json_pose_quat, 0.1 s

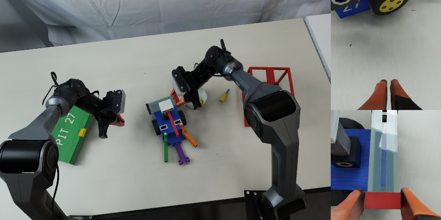R 380 -61 75, -14 58 -80, 97 23 0, 31. L 322 142 65, -16 -45 -88, -98 15 10, 0. Camera 9 -5 867, 39 -1 -92, -12 -99 -4
{"right": {"position": [0.380, -0.061, 0.075], "rotation": [0.248, -0.587, -0.745, -0.196], "gripper": 0.031}, "left": {"position": [0.322, 0.142, 0.065], "rotation": [0.213, 0.639, -0.729, 0.121], "gripper": 0.000}}

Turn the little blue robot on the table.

{"right": {"position": [0.379, -0.064, 0.075], "rotation": [0.247, -0.584, -0.749, -0.192], "gripper": 0.000}}
